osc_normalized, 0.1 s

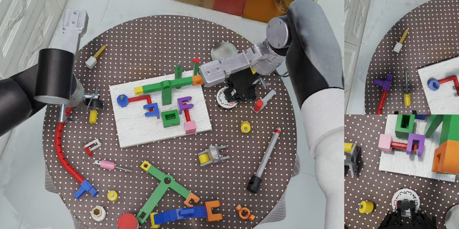R 530 -118 40, -17 35 -92, 90 43 0, 15. L 463 209 95, 17 0 -99, 0 -100 0, 25. Camera 123 -6 1075, 32 2 -95, 6 -100 0

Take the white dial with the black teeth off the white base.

[0.006, -0.008, -0.001, 0.000, 0.000, 0.000, 0.17, 0.000, 0.000, 0.000, 0.000, 0.000, 0.000, 0.26]
